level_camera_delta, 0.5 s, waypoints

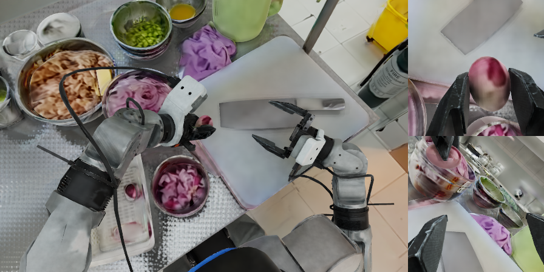R 122 473 218, -88 -1 47, 37 -64 67, 70. L 2 474 209, 63 70 34, 66 -25 -71, 32. Camera 618, 0 93 37, 100 0 0

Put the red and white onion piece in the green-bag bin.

R483502494511495502499 L524494522503498495493
